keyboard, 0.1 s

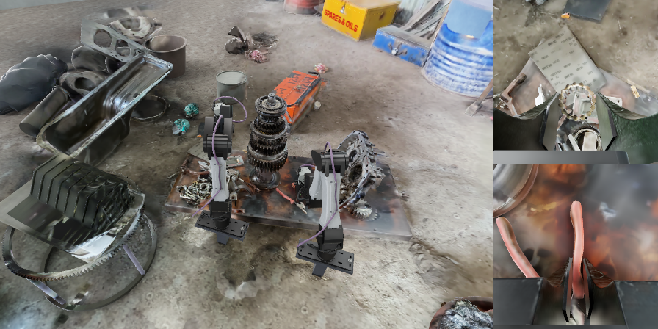R 268 1076 848, -15 59 79, 98 0 18, 13. L -135 884 1091, -34 52 78, 93 3 38, 45. Camera 1095, 1 72 70, 100 -1 0

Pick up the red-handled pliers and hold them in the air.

R> r4 x13 L> d4 r10 s2 e1 x15
